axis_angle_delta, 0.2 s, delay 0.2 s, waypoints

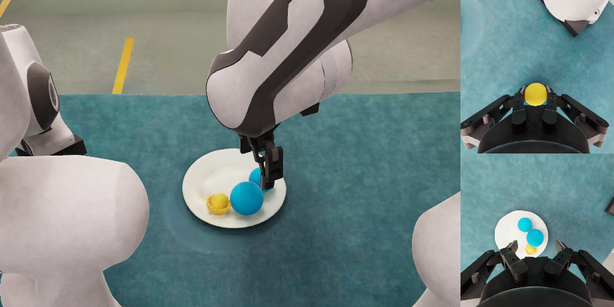R 271 8 117, -3 -2 -100, -92 -39 4, 85. L 237 353 32, -21 -9 -97, -69 72 8, 42. Camera -253 34 705, 68 2 -73, 4 -100 0

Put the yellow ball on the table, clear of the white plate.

right position: -0.1 1.0 -0.8; rotation: -0.30 -0.95 0.07 0.1
left position: 0.0 0.0 -0.2; rotation: 0.63 -0.77 -0.10 0.5; gripper: 0.2
